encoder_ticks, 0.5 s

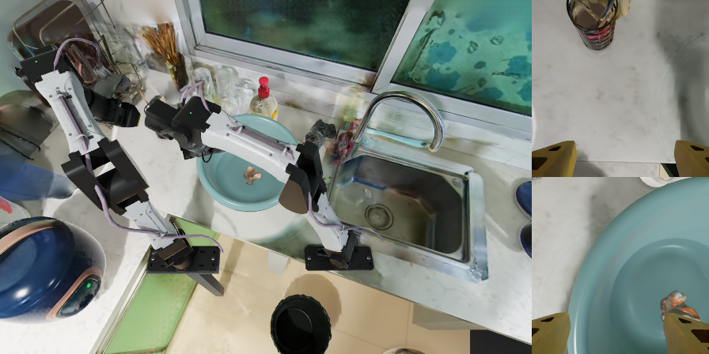R joints 65 123 130 -83 27 47, 262 151 219, 50 2 -86, 22 -97 10, 58. L joints 34 100 111 -89 22 46, 320 374 261, 37 -19 -91, -26 -96 10, 61. Camera -190 -3 849, 49 -1 -87, -1 -100 1
2783,3445,3530,1109,2351,2579,58,2436,3190,3314,1037,2295,2569,61

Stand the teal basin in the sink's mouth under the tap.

2833,3418,3464,1138,2278,2546,66,2436,3190,3314,1037,2295,2569,61
